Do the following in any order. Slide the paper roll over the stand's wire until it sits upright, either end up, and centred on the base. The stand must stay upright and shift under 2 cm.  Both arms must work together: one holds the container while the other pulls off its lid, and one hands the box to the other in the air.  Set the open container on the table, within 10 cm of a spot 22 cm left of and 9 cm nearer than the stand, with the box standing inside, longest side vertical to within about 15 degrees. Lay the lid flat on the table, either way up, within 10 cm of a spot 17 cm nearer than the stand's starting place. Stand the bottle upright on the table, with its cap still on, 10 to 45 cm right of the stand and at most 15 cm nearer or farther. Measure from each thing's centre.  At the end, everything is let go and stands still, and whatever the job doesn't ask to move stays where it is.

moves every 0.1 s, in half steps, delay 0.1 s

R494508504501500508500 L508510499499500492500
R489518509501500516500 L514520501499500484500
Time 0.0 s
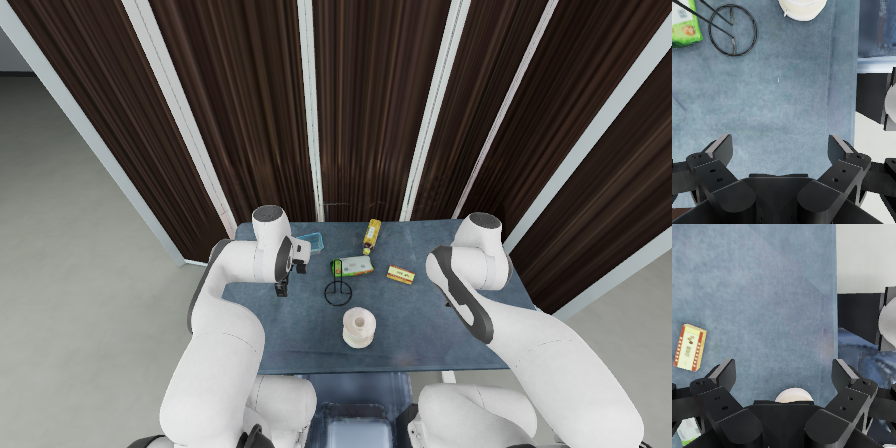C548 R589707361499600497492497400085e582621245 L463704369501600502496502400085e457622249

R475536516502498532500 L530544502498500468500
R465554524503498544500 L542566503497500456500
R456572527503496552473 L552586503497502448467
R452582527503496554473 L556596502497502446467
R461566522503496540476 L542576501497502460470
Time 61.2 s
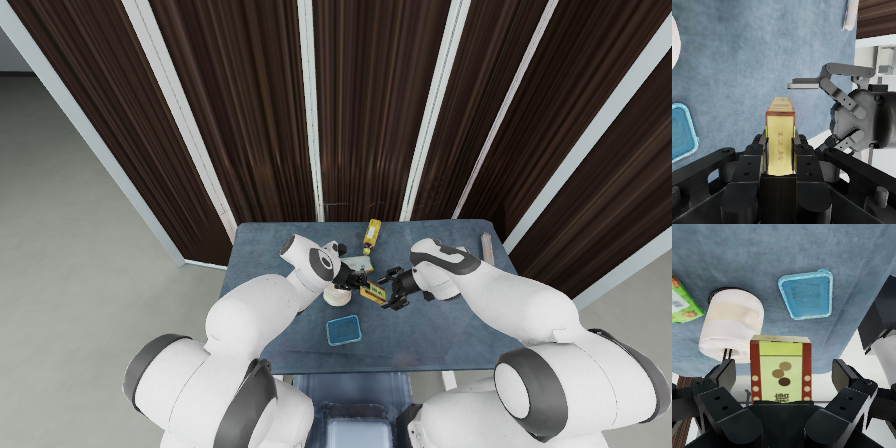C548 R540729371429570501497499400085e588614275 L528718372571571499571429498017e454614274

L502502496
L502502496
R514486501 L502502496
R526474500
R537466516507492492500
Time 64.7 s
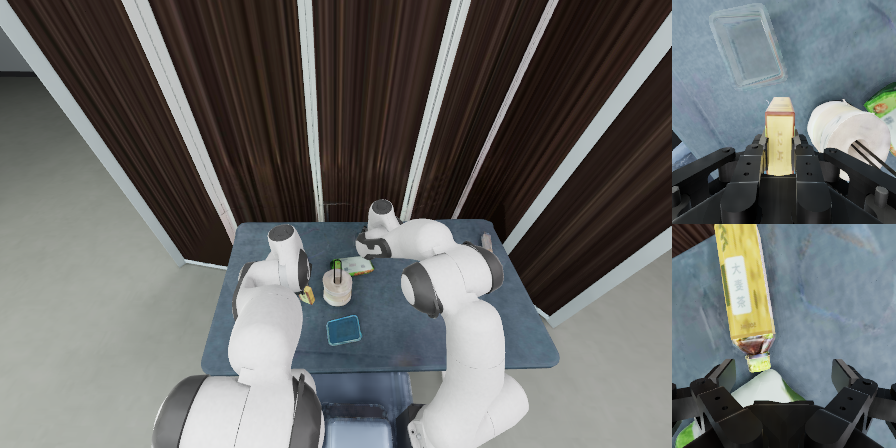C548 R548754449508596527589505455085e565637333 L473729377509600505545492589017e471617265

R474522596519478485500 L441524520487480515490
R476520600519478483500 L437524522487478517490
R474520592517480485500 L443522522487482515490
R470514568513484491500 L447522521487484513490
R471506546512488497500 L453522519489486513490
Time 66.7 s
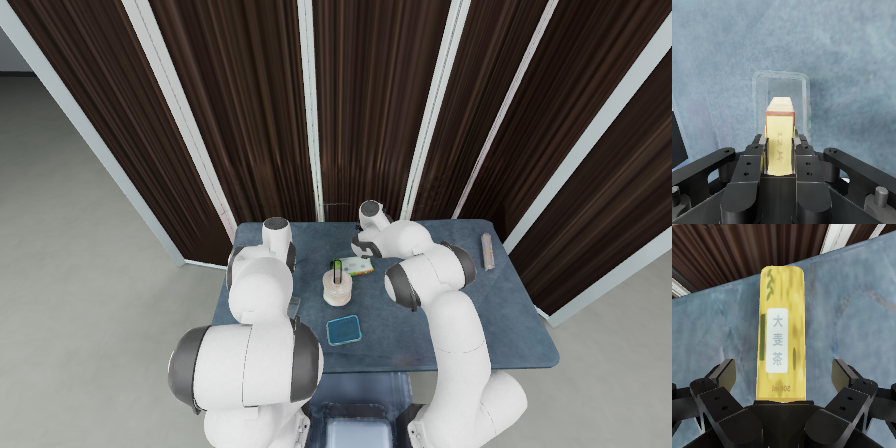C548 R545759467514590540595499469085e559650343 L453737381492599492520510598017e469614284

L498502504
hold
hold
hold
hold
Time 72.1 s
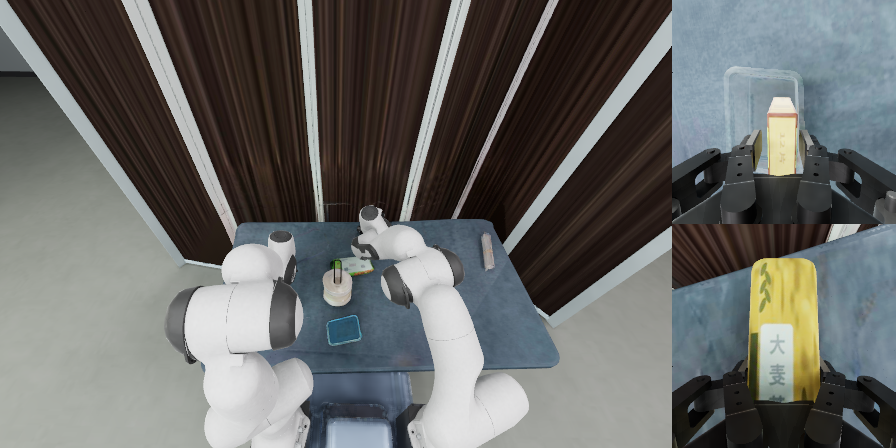C548 R547774474514591538594499467050e560663350 L453756384492599491520510598039e460615302

R520392473481510523490 L500498500500500500517
R528404460474512530490 L500498500500500500508
R533422450468512536490 L500486500
R535432446466514540490 L500476500
R533438448466514540490 L500452500
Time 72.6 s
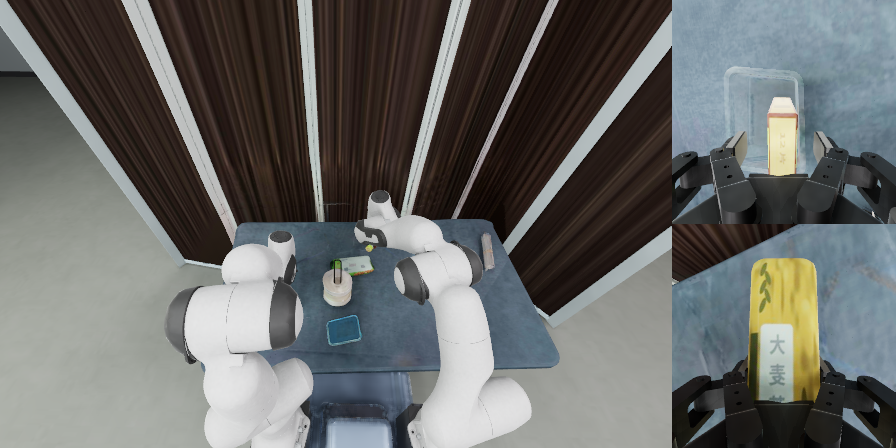C548 R552763466506598521590503457050e568654347 L453756384492599492519510598060e461615301

R529440448467514542490 L500430500
R523440454468512540490 L504406496
R519440459472512540490 L506390496
R512442475480508533490 L510400493
R509442481482508533490 L512396493498504496500
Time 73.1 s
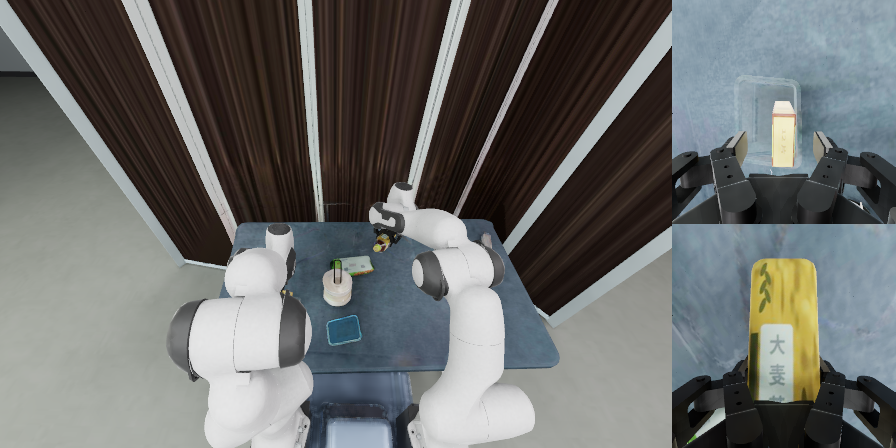C548 R559759453489599496583507445050e578649346 L451745385490599492518509598060e465614294

R507442484482510533490 L513396491496504494500
R505444488484508533490 L513404491496502492500
R513442483480510537490 L516428493498502492500
R517440479477514542490 L516454493497504490500
R520438475475516544490 L517476491495504490500
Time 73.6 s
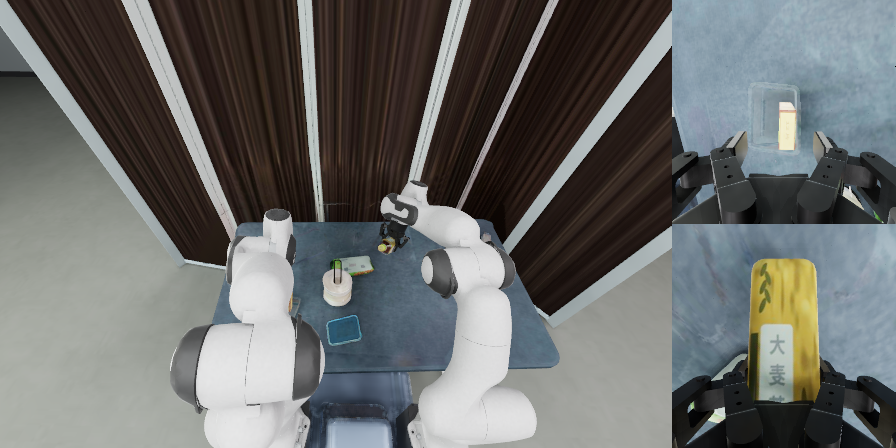C548 R562756444474595481577508436050e584648346 L450730385488599493518509598060e470614284

R522440475473518546490 L519486491495504490500
R521444477473518546490 L519490491495502490500
R517448481473518548490 L520490493495502490500
R513454485473520548490 L516490495496502492500
R511456487473522546490 L508490498498502494500
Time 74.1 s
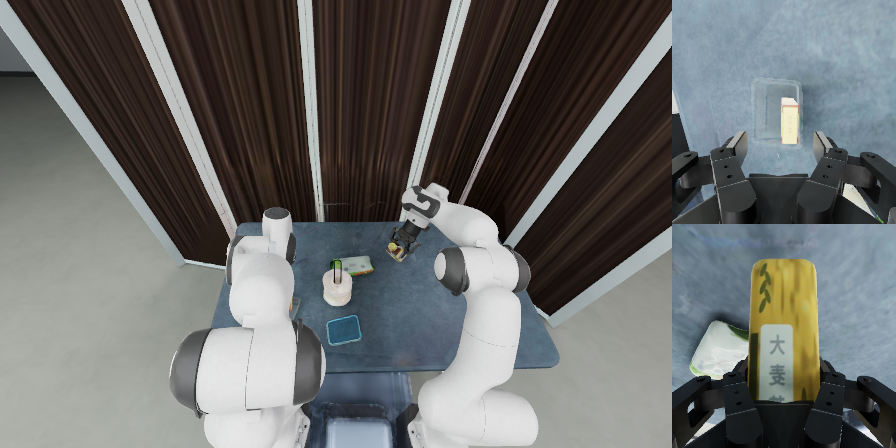C548 R567751432453581464567505426050e592650346 L452729384490599492519510598060e470614283

R509460491471524546490 L504492500
R510460493471524546490
R510460495471524546490
R510460495471524548490
R508478505479522541490
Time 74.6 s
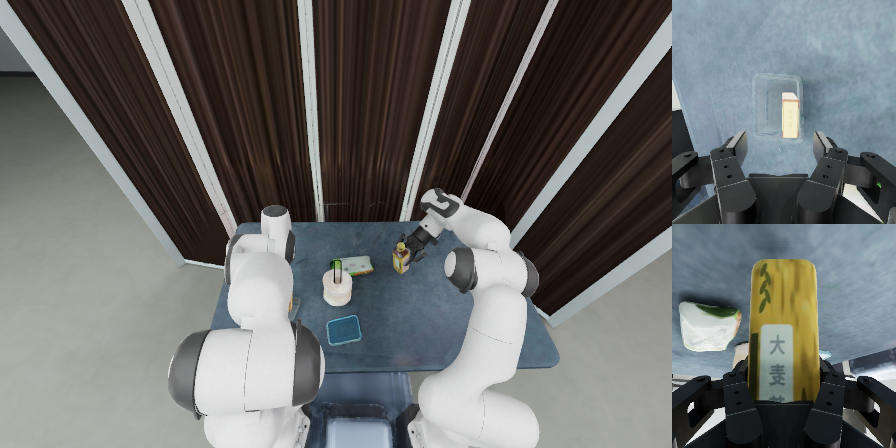C548 R570750422434559454556498417050e601655348 L453728384492599491520510597060e470614282

R505492516486518535490
R502496524494514526490
R496494532501510522490
R494488536505508520490
R497482540507506518490
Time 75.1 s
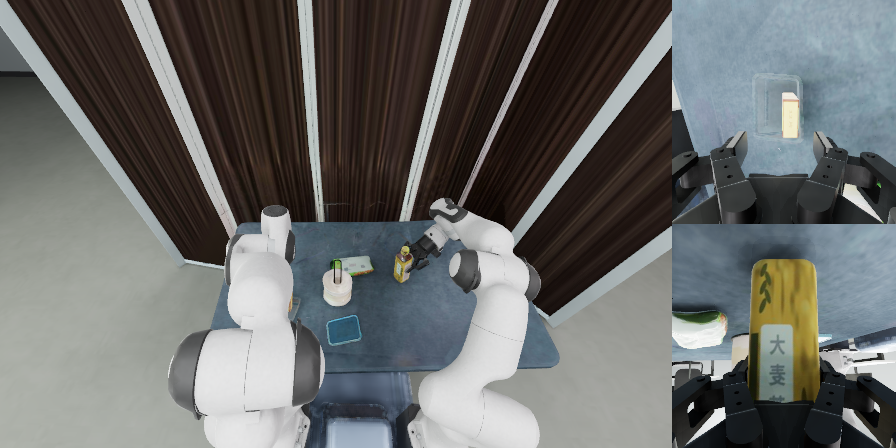C548 R572755418425546452550493414050e606661350 L453728384492599491520510597060e470614282

R499480542509506515490
R501476542509506515490
R501482540509508515490
R501488540511508513490
R501494540511508513490
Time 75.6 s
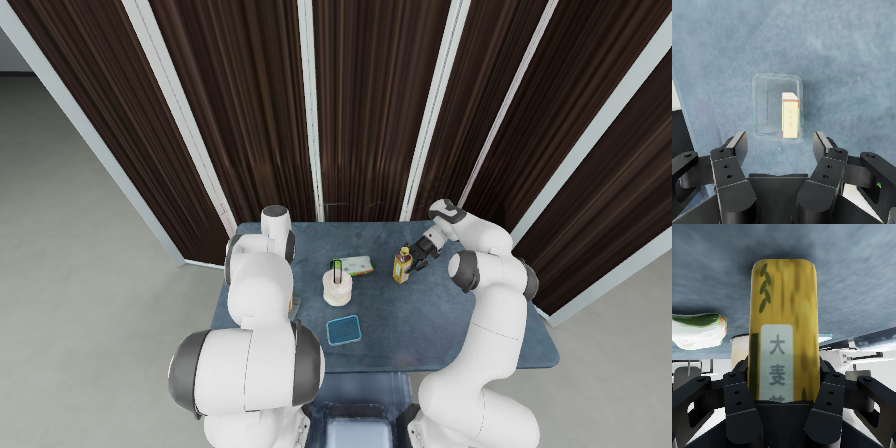C548 R571757418425545452551493414050e606664351 L453728384492599491520510597060e470614282

R501496540511508513490
R501496540511508513490
R501496540511508513490
R501496540511508513490
R501496540511508513490
R500496536511506511490
R502496530509504509490
R502496524508502505490
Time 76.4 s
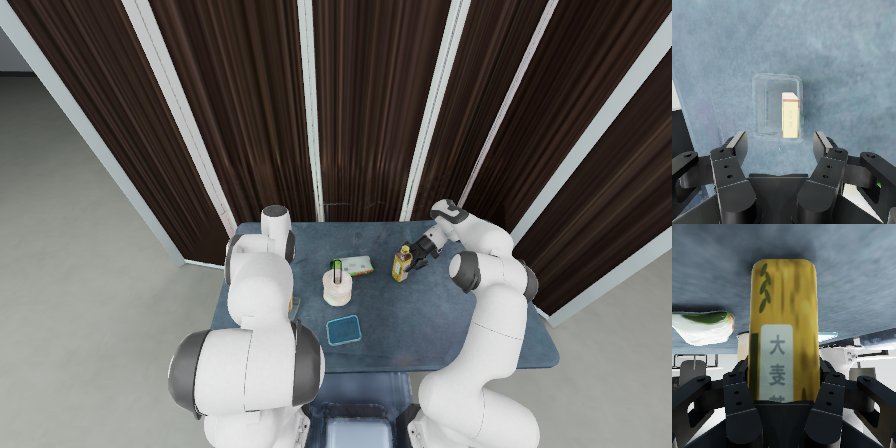C548 R571757420422542454549495413050e607666351 L453728384492599491520510597060e470614282

R501496518508502503490
R501496510
R500496506
R500496504
R500496502
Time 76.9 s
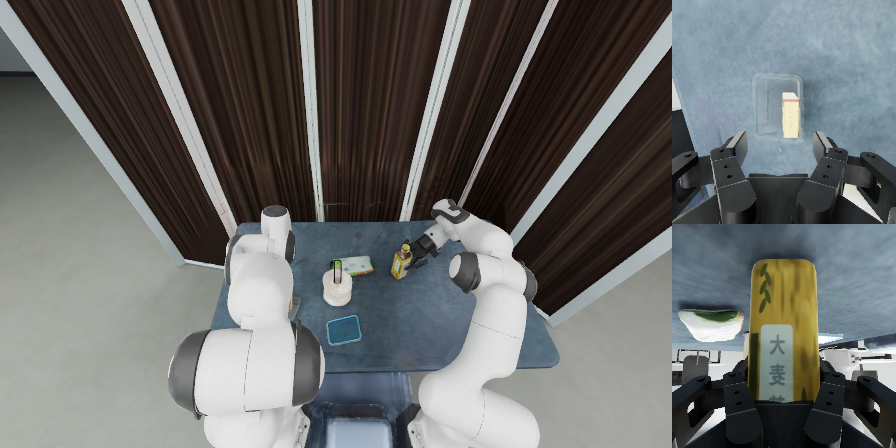C548 R571757423421542456549499413050e608667352 L453728384492599491520511597060e470614282

R500496500
R500496498
R500496498
R502496498
R502496496
R502498496
R500502496
R500502496
R500502496
R500502496498500500536
R500502496498500500536
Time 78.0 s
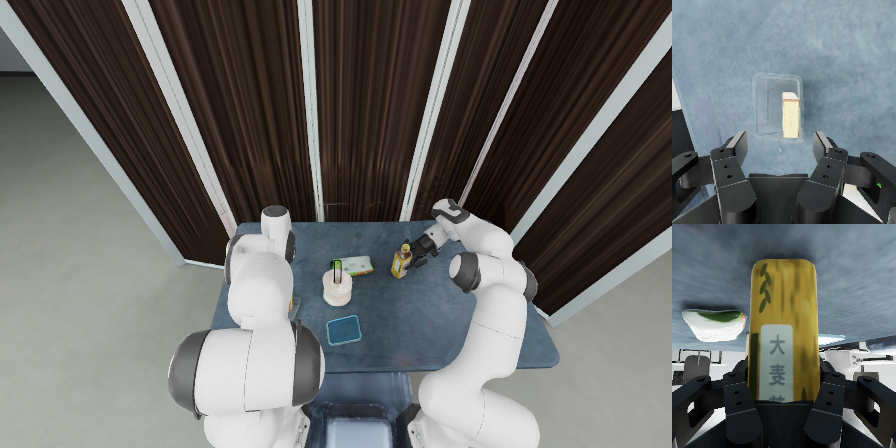C548 R571757423421542456548500412050e608667352 L453728384492599491520511597060e470614282

R500502496498500500536
R502502496498500500528
R502504496498500500519
R500504496498500500511
R500502496
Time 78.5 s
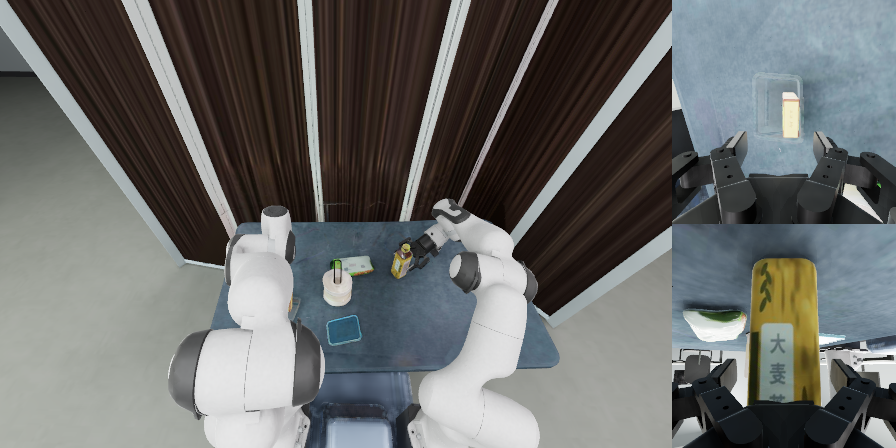C548 R572757423420542457548500412084e608667352 L453728384492599491520511597060e470614282

R500502496
R500502496
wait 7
R510494505
R521490511
R542480523
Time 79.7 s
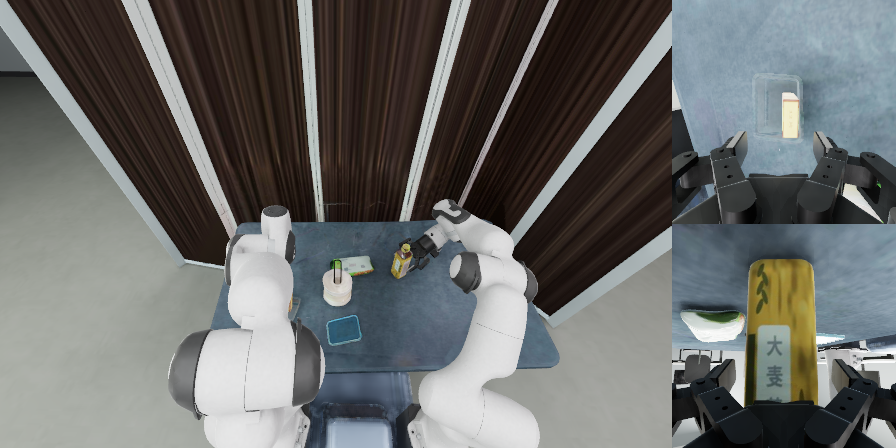C548 R572757423420542457548500412085e609668352 L453728384492599491519510598060e470614282

R558474532
R573464542
R579462547
R581446547
R579434547500496496500
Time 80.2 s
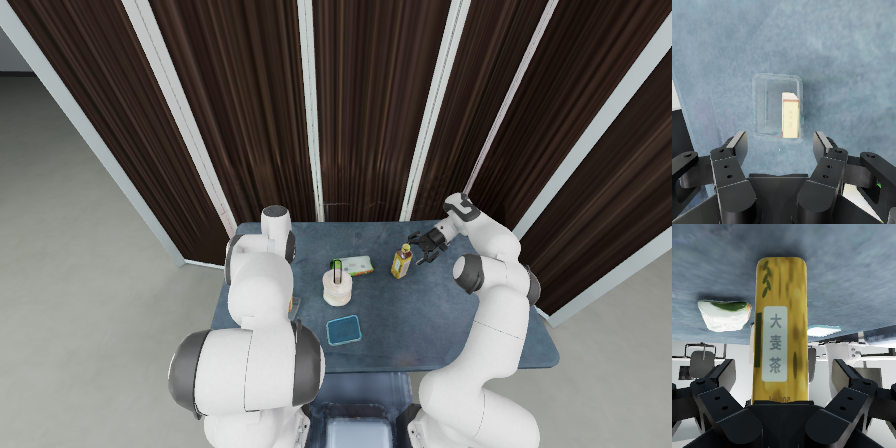C548 R582749428419540458546501411085e612671352 L453728384492599491519510598060e470614282

R556454537500494496500
R534480524500494494500
R513504515500496496500
R502518508500496496500
R500518504500496496500
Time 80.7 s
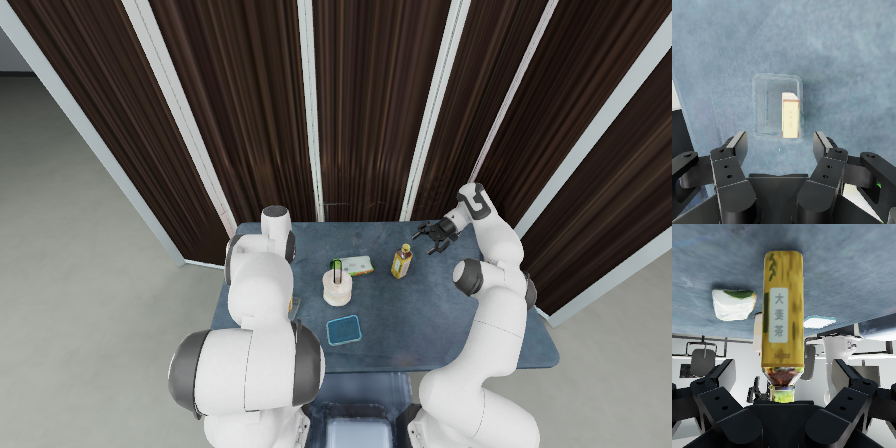C548 R590739433419541458546501411085e614679353 L453728384492599491519510598060e470614282

R502514502498496496500
R502506502500496496500
R502500504
R502496506
R502494504
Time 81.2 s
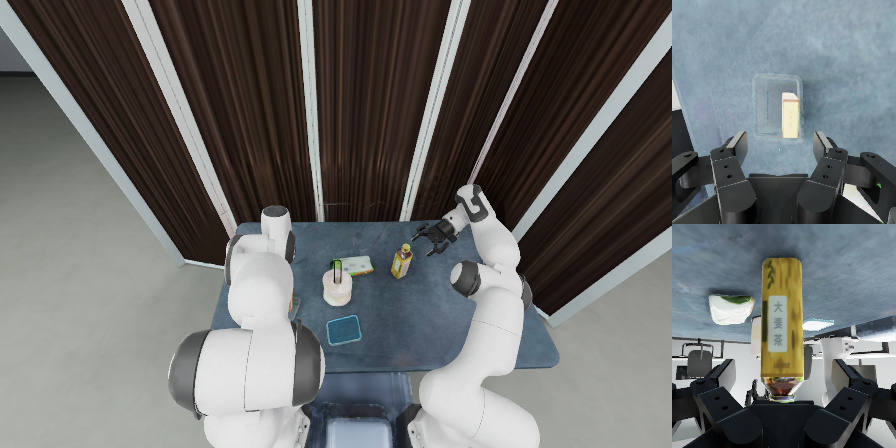C548 R590742433420541456548500412085e614684354 L453728384492599491519510598060e470614282

hold
hold
hold
R500502496
hold
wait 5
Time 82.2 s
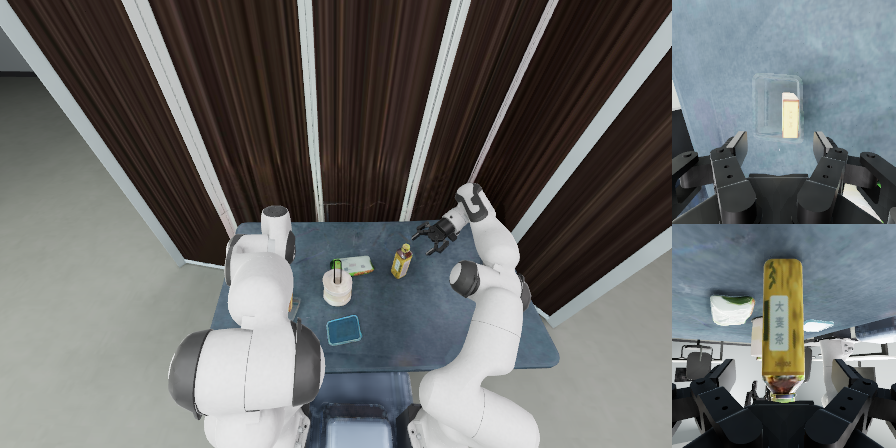C548 R590742433421542456548500412085e614684354 L453728384492599491519510598060e470614282

hold
hold
hold
hold
hold
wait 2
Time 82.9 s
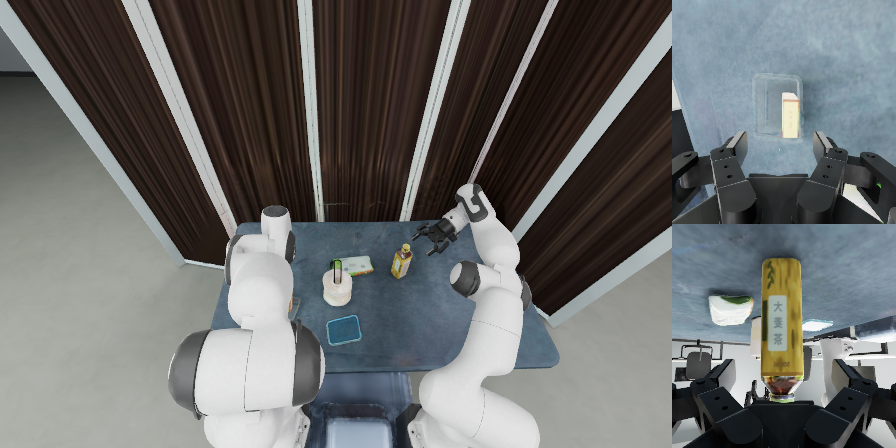C548 R590742433420541456548499412085e614684354 L453728384492599491519510598060e470614282

hold
hold
hold
hold
hold
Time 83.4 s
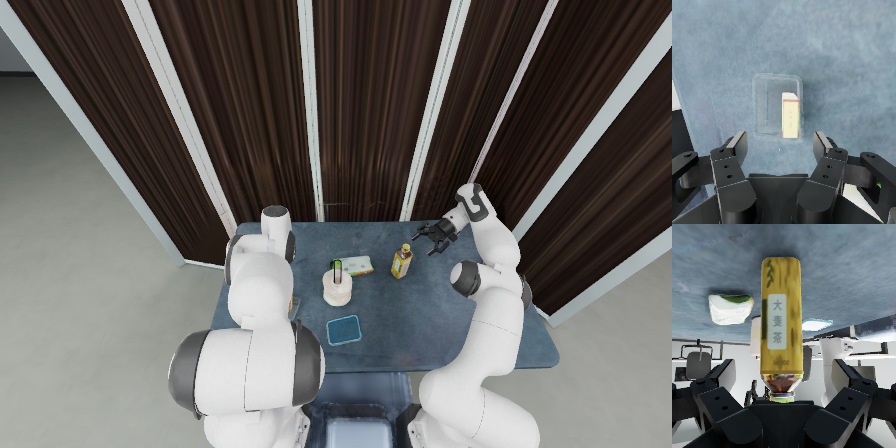C548 R590741433420541456548499412085e614683354 L453728384492599491519510598060e470614282

done
